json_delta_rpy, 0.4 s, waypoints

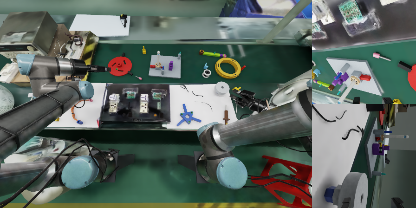R 418 -481 98, 70 67 -26, 14 22 96, 52. L 497 274 225, 43 -66 -62, 44 75 -49, 30. Camera 76 1 753, 38 0 -93, 1 -100 0

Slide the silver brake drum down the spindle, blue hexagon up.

{"right": {"position": {"x": 4.8, "y": -11.3, "z": -11.9}, "rotation": {"roll": 3.4, "pitch": 0.9, "yaw": -4.5}}, "left": {"position": {"x": 0.2, "y": -0.2, "z": 0.1}, "grip": 0.36}}
